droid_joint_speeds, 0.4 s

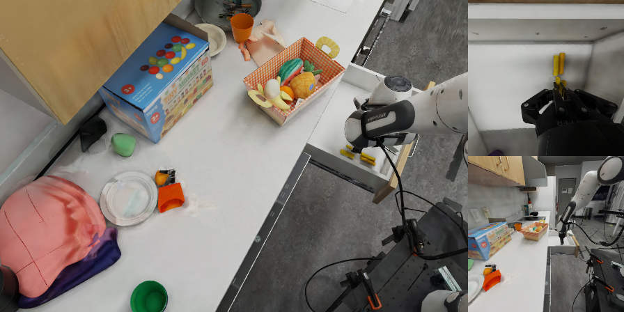R joints -14 36 -10 -123 15 157 -56, 493 -236 -132, -2 1 -100, -34 94 2, 11. Camera 348 439 906, 34 -29 -89, -65 -76 0

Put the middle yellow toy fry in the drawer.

[0.00, 0.00, 0.00, 0.00, 0.00, 0.00, 0.00, 1.00]
